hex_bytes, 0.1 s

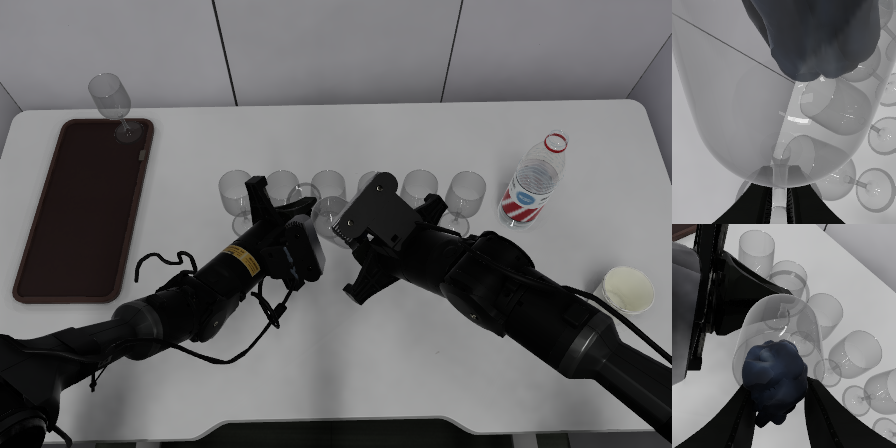R 30 607 307, -43 71 55, 67 -15 73, 25. L -40 677 384, 55 33 77, 27 80 -54, 7. Camera 866, 0 88 47, 100 0 0

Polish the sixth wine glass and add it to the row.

7F38048037F9809AAEFFF800800800800800800FFF
